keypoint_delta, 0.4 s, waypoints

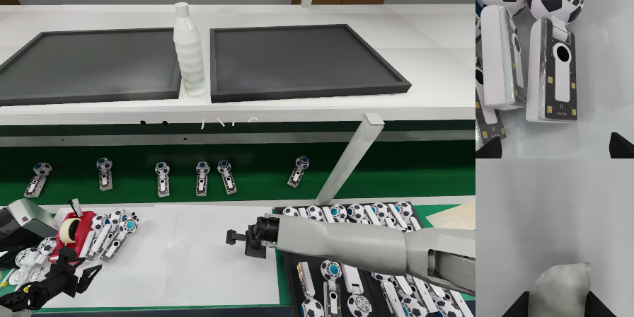R 46 824 241, -20 98 3, 10 -2 100, 35. L -497 781 175, 26 71 66, 93 0 -37, 70. Base. Camera 862, 0 78 63, 100 0 0

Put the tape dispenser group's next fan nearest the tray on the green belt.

R499499499500499503499500494 L499500500504501497495501501 B500500500
